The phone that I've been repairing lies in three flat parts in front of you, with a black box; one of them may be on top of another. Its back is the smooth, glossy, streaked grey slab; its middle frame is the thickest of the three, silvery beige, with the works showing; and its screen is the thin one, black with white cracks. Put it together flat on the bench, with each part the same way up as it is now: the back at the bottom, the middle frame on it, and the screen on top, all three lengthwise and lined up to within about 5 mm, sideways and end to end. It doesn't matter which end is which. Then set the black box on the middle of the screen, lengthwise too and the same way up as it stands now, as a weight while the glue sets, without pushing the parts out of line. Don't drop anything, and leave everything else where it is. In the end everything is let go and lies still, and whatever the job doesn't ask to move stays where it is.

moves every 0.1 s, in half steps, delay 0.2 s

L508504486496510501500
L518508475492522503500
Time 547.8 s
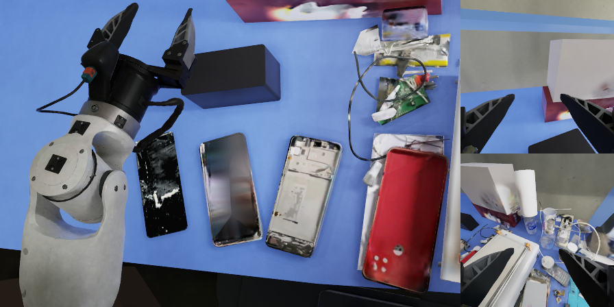C567 R556668292475559577596502529083e521656189 L415668336528528592596499472082e385659199

L529514454485540509500
L540520438480554512500
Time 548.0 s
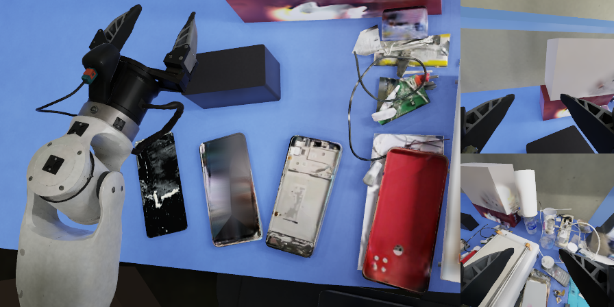C567 R556668292475559577596502529083e521656189 L416669334532530590594499467082e382658199

L543520430480560516500
L543522430481564518500
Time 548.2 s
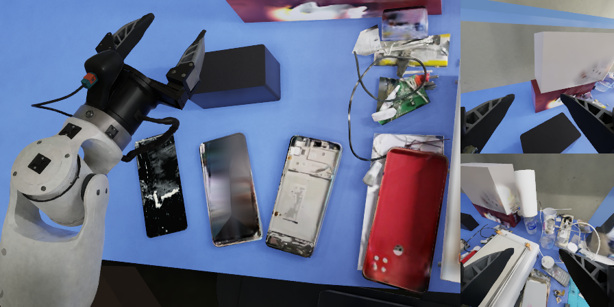C567 R556668292475559577596502529083e521656189 L420671328546537581587499451082e375656199

L541524432481566520500
L540526436483566521500
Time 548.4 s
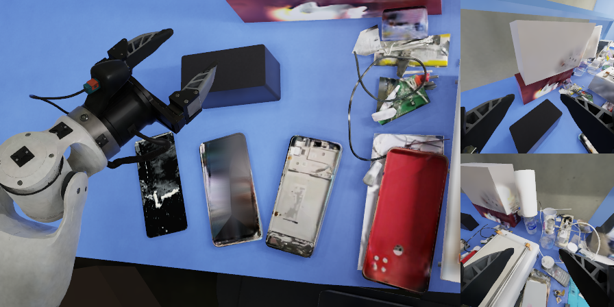C567 R556668292475559577596502529083e521656189 L425673320561545565574499432082e364652203

L538528439488566524500
L536528441490566526500
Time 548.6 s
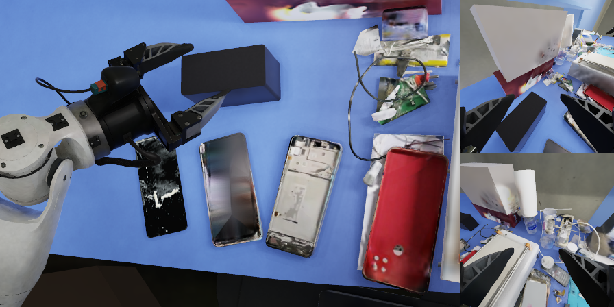C567 R556668292475559577596502529083e521656189 L430676313571554546555499416082e355647211

L533528444495568529500
L532526448497568529500
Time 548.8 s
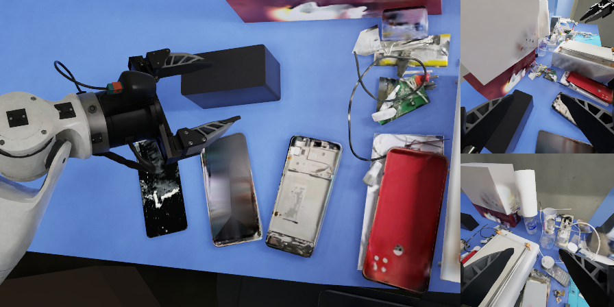C567 R556668292475559577596502529083e521656189 L434679306574562525533499405082e348643221

L530526452501568528500
L529526454505570528500
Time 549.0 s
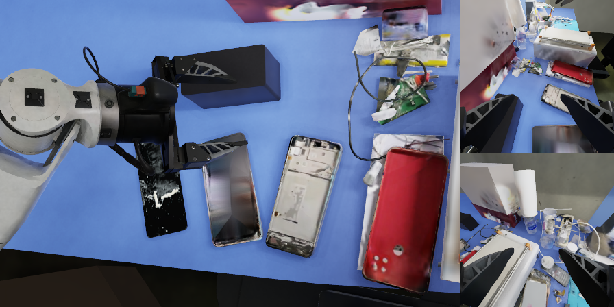C567 R556668292475559577596502529083e521656189 L438682299571570505508499400082e346640232

L527526457509570527500
L525526459513570526500
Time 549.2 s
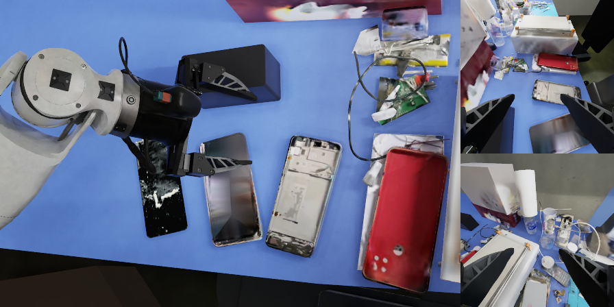C567 R556668292475559577596502529083e521656189 L440685294563577488482499402082e348638242

L522528464517570526500e544476588
L522528466518572523500e545470586
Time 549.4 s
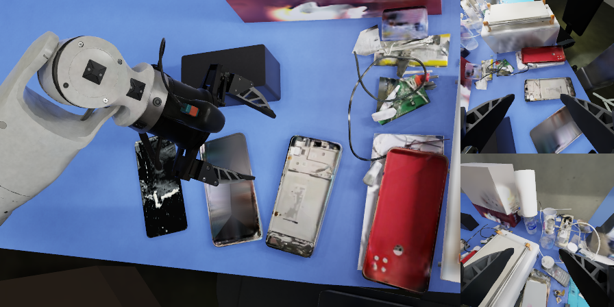C567 R556668292475559577596502529083e521656189 L443688289550583476458500409082e352638251

L516528473522572521500
L518528473523572518500
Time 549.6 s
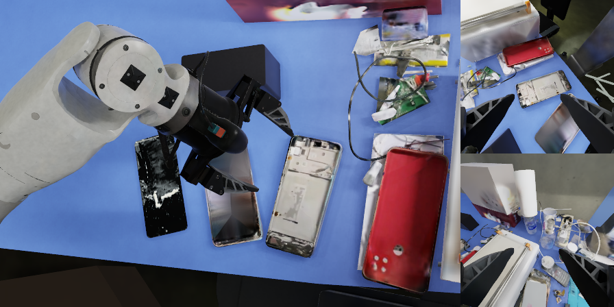C567 R556668292475559577596502529083e521656189 L445691285535589470436500424082e357636259

L514528477525572516500
L513528480526572512500e541472550
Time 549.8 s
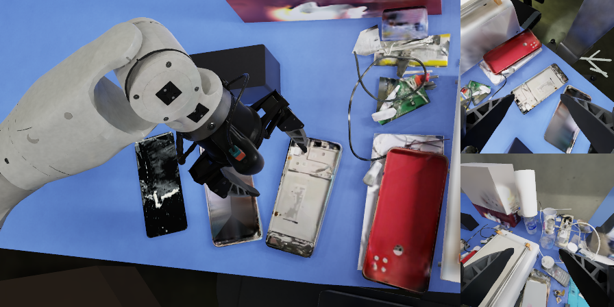C567 R556668292475559577596502529083e521656189 L447694282521593471418500443082e362634266

L509528484530572507500
L510528486531572503500
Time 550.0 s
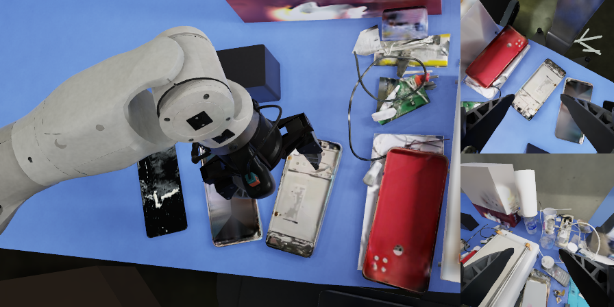C567 R556668292475559577596502529083e521656189 L449697280509597476406500467082e367633271

L508526486526566499500
L508522488522558498500e511466527
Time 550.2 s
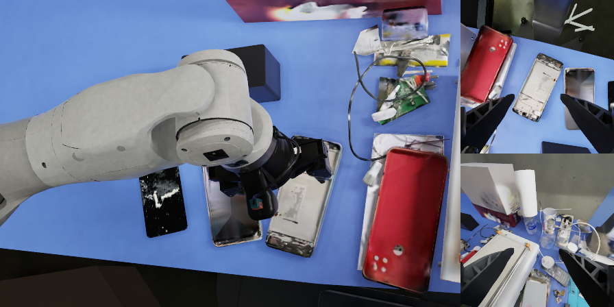C567 R556668292475559577596502529083e521656189 L449700279501599486400500493082e370631274

L505522493514538498500e509462529
L502524500508520499500
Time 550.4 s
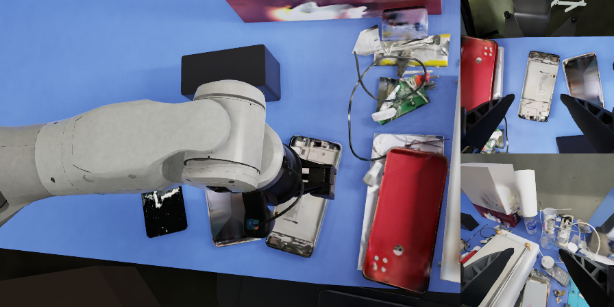C567 R556668292475559577596502529083e521656189 L450703277500600494401500516082e371630275

L500516500504508499500
L500506500e503492506
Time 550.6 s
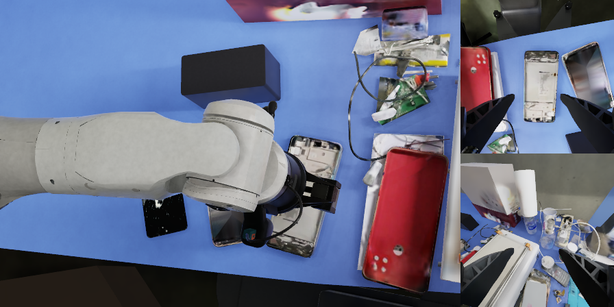C567 R556668292475559577596502529083e521656189 L451705277500600499404500527082e372626278

Le503492508
hold
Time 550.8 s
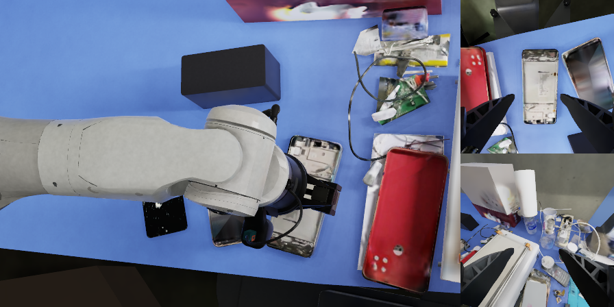C567 R556668292475559577596502529083e521656189 L451706277500600500404500529082e372626278

hold
hold
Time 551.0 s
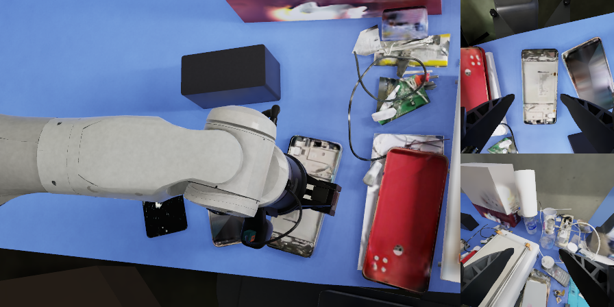C567 R556668292475559577596502529083e521656189 L451706277500600500404500529082e372625279

L498506500
L494514501
L492530503500498502500
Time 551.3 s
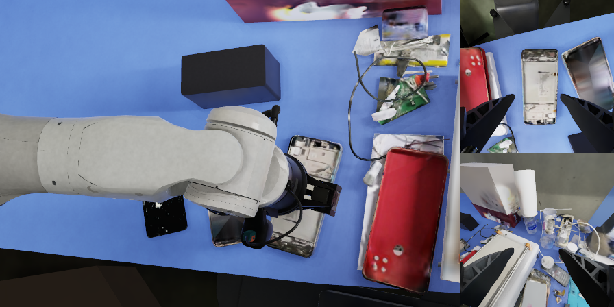C567 R556668292475559577596502529083e521656189 L451707277500600500404500529082e372625279

L492542503e510492508
L496538501e512488512
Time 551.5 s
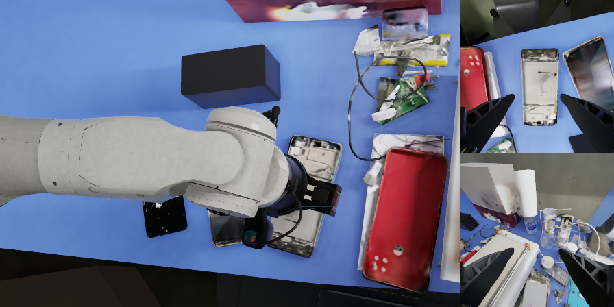C567 R556668292475559577596502529083e521656189 L450708277501600500404501529082e372626279

L495528505
L498520502
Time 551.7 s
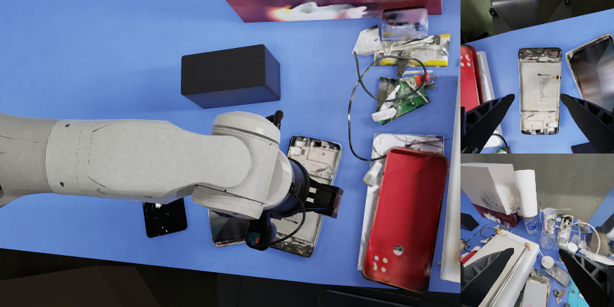C567 R556668292475559577596502529083e521656189 L450713277500600500404500529082e373625279

L498514502
L498506502500500500485
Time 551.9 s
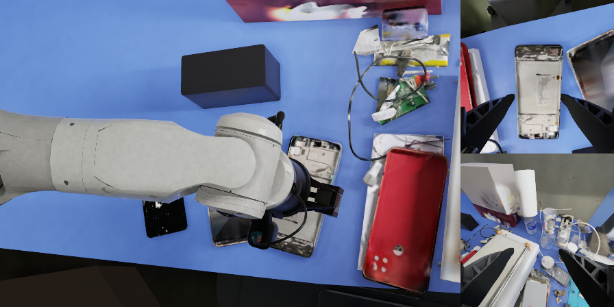C567 R556668292475559577596502529083e521656189 L450715277500600500404500529082e374625280

L498504500500500500485
L498502500500500500491e504488510
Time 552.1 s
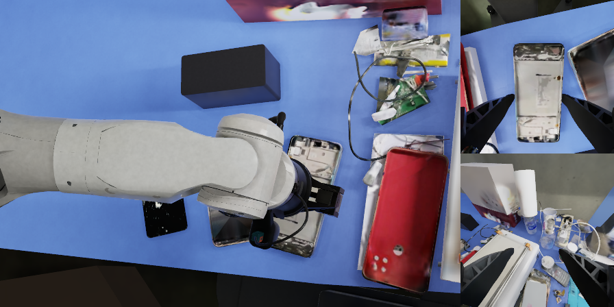C567 R556668292475559577596502529083e521656189 L450716277500600500404500528080e374625279

L498502500500500500492e504488510
L498502500500500500492
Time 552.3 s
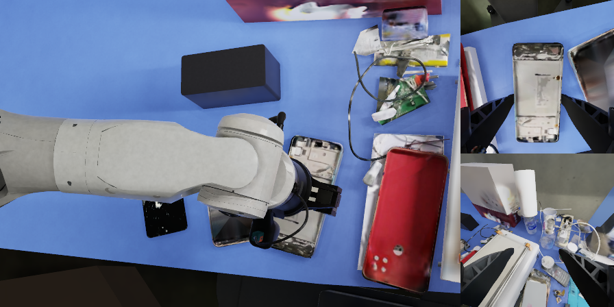C567 R556668292475559577596502529083e521656189 L450716277500600500404500528076e374625280

L498502500500500500492
hold
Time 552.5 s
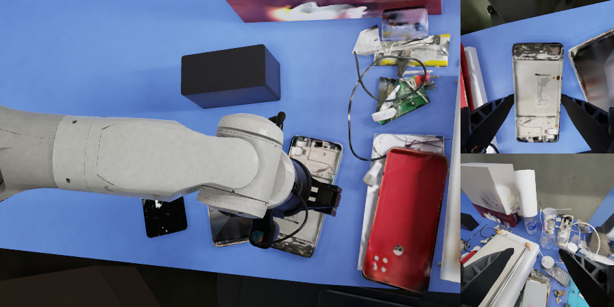C567 R556668292475559577596502529083e521656189 L450716277500600500404500528076e375624280

hold
hold
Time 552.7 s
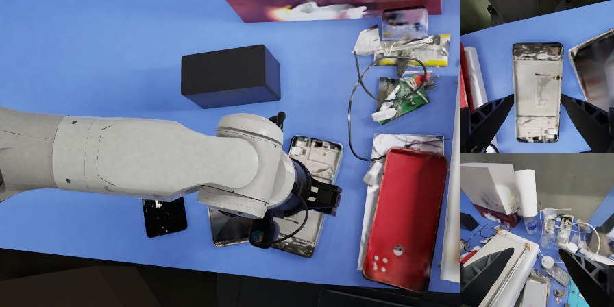C567 R556668292475559577596502529083e521656189 L450716277500600500404500528076e374624280

L498490500
L498478500
L484456503500492500490
L471444507500482500490
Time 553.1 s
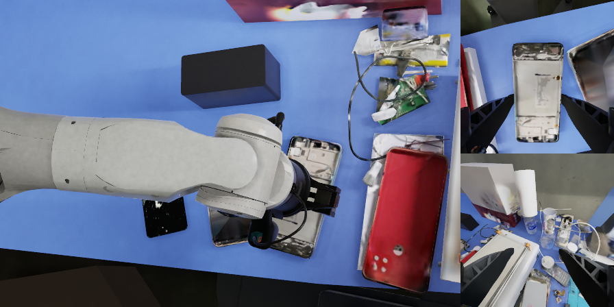C567 R556668292475559577596502529083e521656189 L449715277500600500404500528076e374624280

L441458512502466500490
L419476512502454500490e423460475
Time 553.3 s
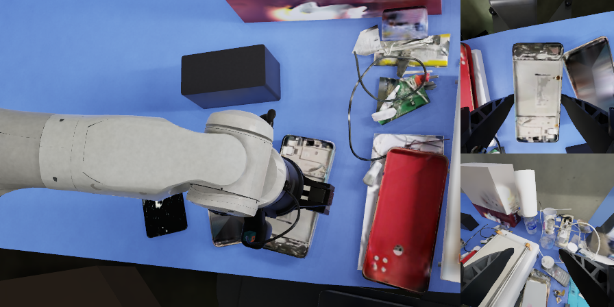C567 R556668292475559577596502529083e521656189 L447711277500600499403500524076e371622280

L414494509500454500490e427464468
L429500510500460498490
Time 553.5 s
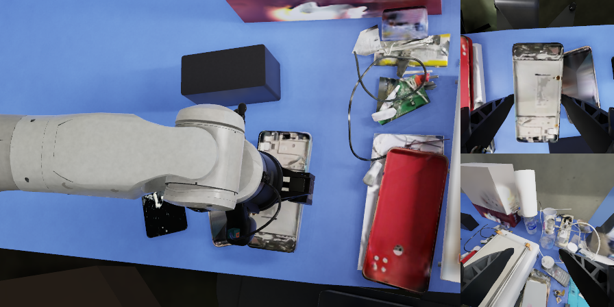C567 R556668292475559577596502529083e521656189 L440707279500600500400500510076e364619278

L452510504500474500490
L474516502500484500490
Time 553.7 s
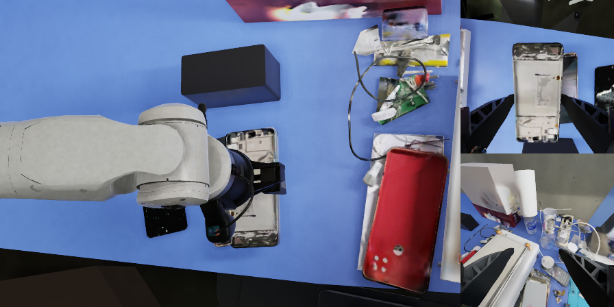C567 R556668292475559577596502529083e521656189 L431707280500600500400500493076e357616274

L490510502500494498490
L494504503
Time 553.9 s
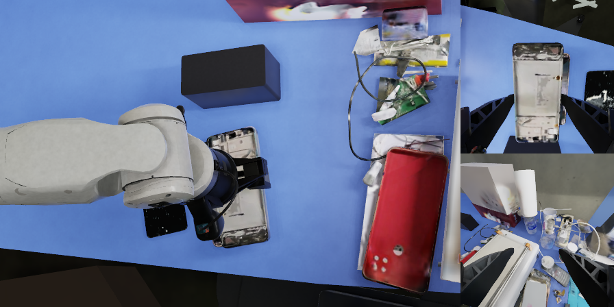C567 R556668292475559577596502529083e521656189 L427708280500600500401500485076e353615272

hold
hold
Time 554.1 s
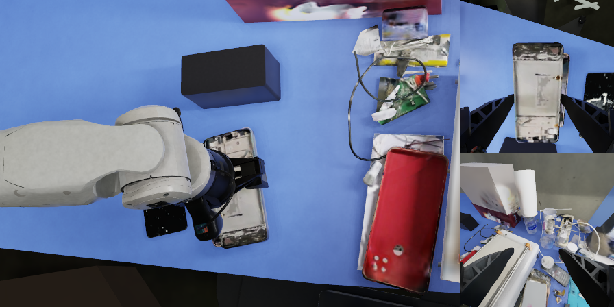C567 R556668292475559577596502529083e521656189 L426709280500600500401500483076e352615271

hold
L486502502
L470504505
L466514504
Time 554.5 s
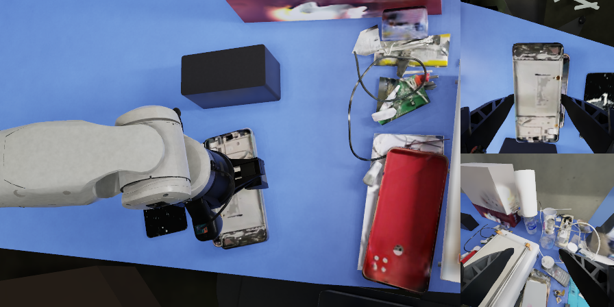C567 R556668292475559577596502529083e521656189 L426709280500600500401500484076e352615270

L476520502
L486520500
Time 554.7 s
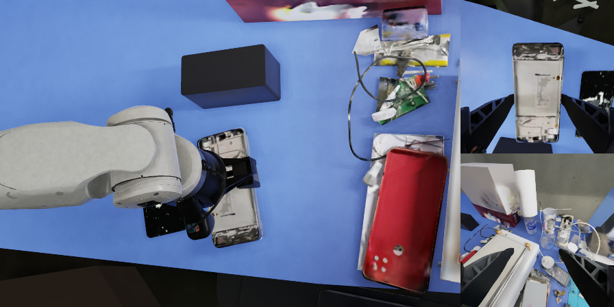C567 R556668292475559577596502529083e521656189 L422710281500600500401500484076e350614269

L494518499
L500510500500500500514
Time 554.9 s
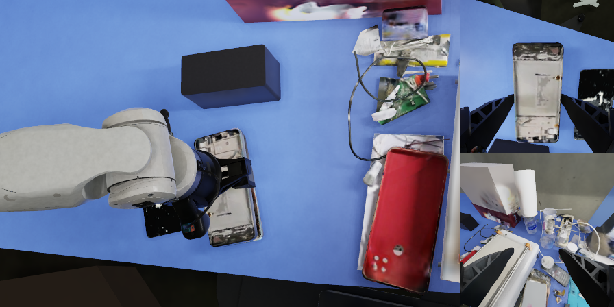C567 R556668292475559577596502529083e521656189 L420712281500600500401500484076e349614268

L502504498500500500508
L502500500500500500506
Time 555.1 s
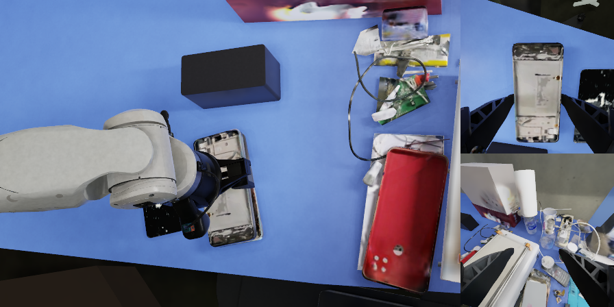C567 R556668292475559577596502529083e521656189 L420714281500600500401500483076e349614268

hold
hold
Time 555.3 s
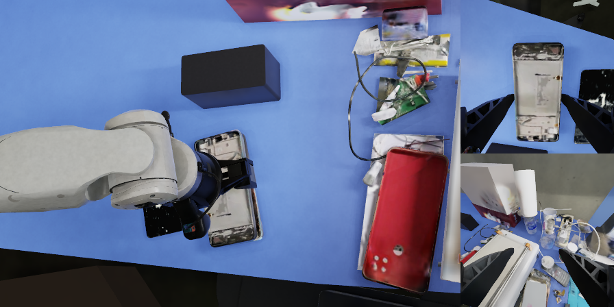C567 R556668292475559577596502529083e521656189 L420714281500600500401500484081e349614268

hold
L500486498
L500472500
L478468504
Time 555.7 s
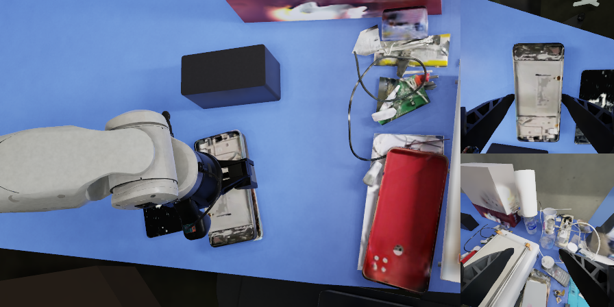C567 R556668292475559577596502529083e521656189 L420714281500600500401500484082e349614268

L455470508
L417482512500500502500
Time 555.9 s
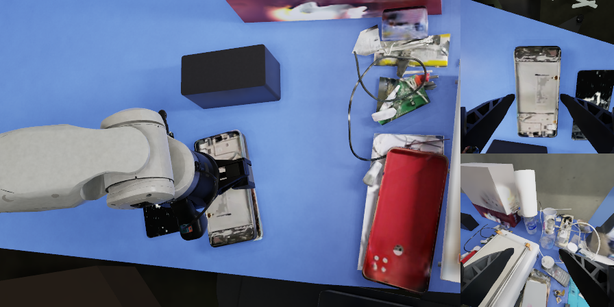C567 R556668292475559577596502529083e521656189 L419711281500600500401500484082e348613267

L395490516
L391504515501498504500
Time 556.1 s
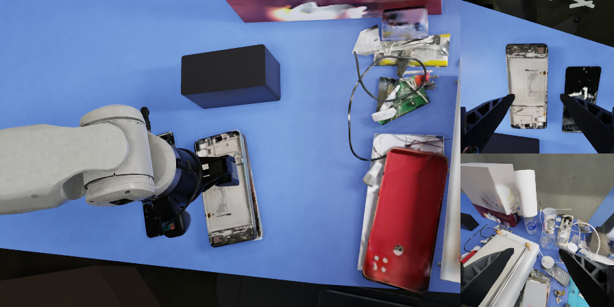C567 R556668292475559577596502529083e521656189 L413708282500600500401500484082e343609263

L403512513
L437520509
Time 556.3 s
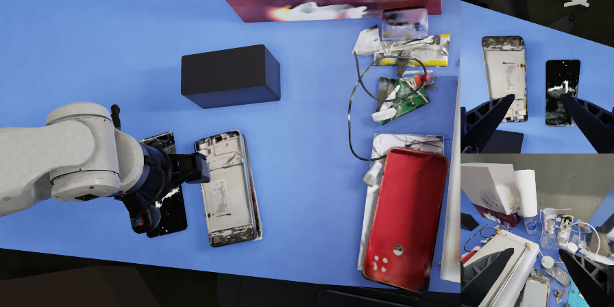C567 R556668292475559577596502529083e521656189 L401708284499600500401499484082e337606256

L463524506
L488516500
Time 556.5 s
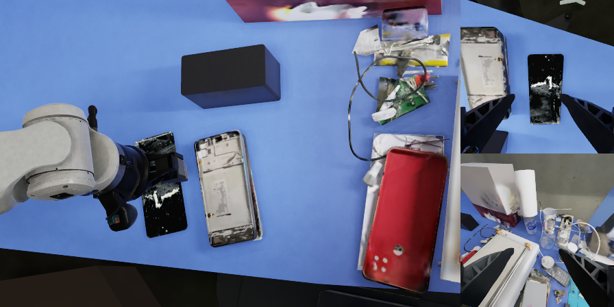C567 R556668292475559577596502529083e521656189 L393709285498600500401498483082e334603251

L494506499
hold
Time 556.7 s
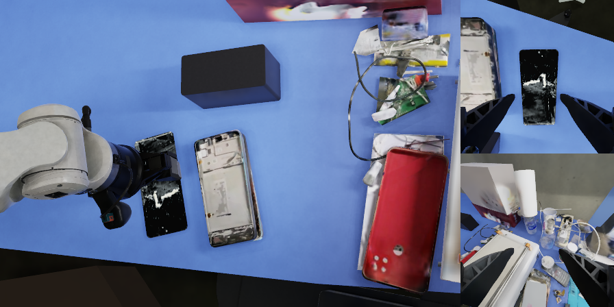C567 R556668292475559577596502529083e521656189 L390711285498600500401498483082e334603250

hold
L500508498
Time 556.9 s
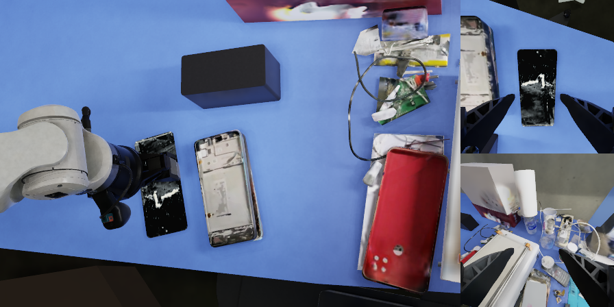C567 R556668292475559577596502529083e521656189 L390712285498600500402498483082e334603250

L499516496
L499524496
L500526498
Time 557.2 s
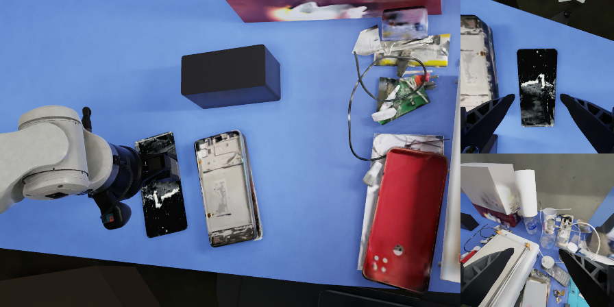C567 R556668292475559577596502529083e521656189 L390713285498600500401498483082e334604251

L498522498
L498514500
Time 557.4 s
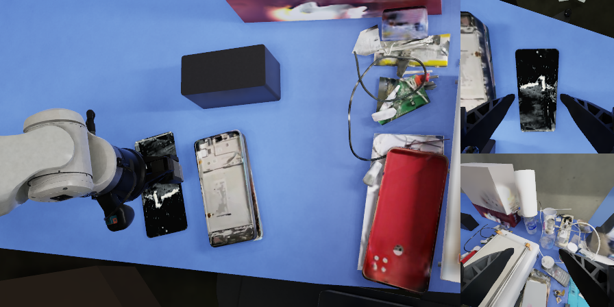C567 R556668292475559577596502529083e521656189 L390715285498600500401498483082e335604251

L500506500498498500485
L500502500500498500485
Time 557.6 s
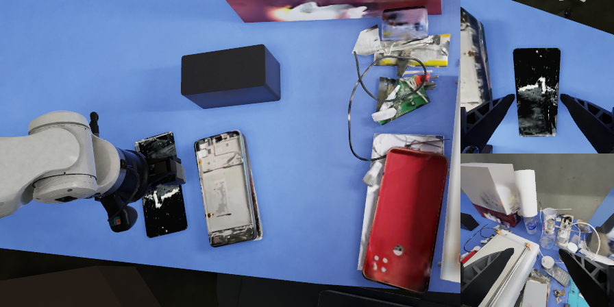C567 R556668292475559577596502529083e521656189 L390717285498600500401498483082e335605252

L496502501500498502491
L496502499500500502495
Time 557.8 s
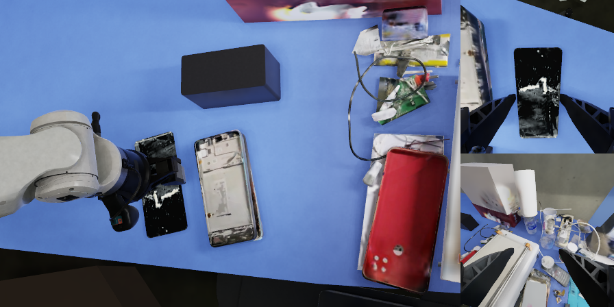C567 R556668292475559577596502529083e521656189 L390717285498600500402498483074e335606252

L496502499500500500495
L496502499500500500495
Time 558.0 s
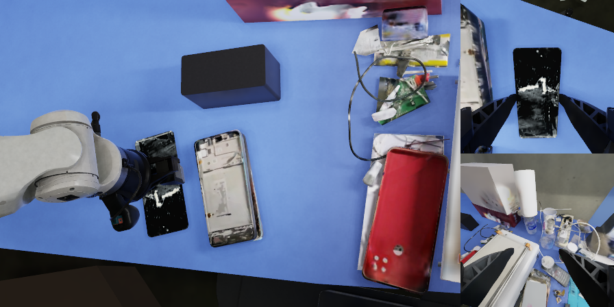C567 R556668292475559577596502529083e521656189 L390717285498600500402498482072e335606252

L496502499498500502505
L498502498
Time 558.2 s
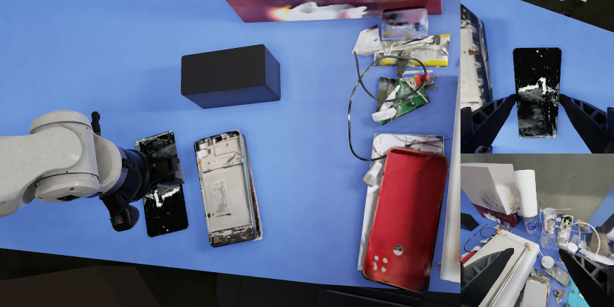C567 R556668292475559577596502529083e521656189 L390717285498600500402498482072e335606252

hold
L498502498
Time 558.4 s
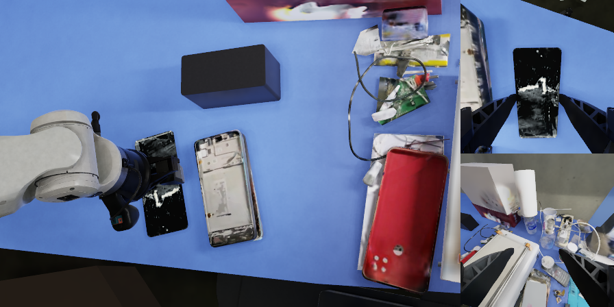C567 R556668292475559577596502529083e521656189 L390717285498600500402498483072e335606253

L498502498
L498502498
